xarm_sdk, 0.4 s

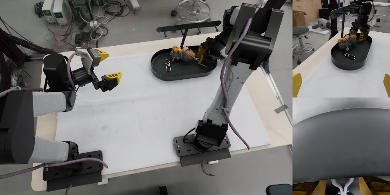R 363 -338 17, 8 42 -90, -98 22 1, 35. L 290 49 158, 38 -92 -12, -92 -39 2, 93. Camera -124 -2 696, 44 -8 -89, -17 -99 0
right.set_servo_cartesian([362.8, -337.6, 16.7, 179.2, 25.3, -102.9])
right.set_gripper_position(319)
left.set_servo_cartesian([290.0, 48.9, 157.6, 172.2, -83.1, -59.5])
left.set_gripper_position(840)

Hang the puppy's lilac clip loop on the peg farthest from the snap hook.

right.set_servo_cartesian([362.8, -337.5, 16.4, 179.1, 25.4, -102.9])
right.set_gripper_position(106)
left.set_servo_cartesian([290.0, 48.9, 157.7, 172.1, -83.1, -59.5])
left.set_gripper_position(849)
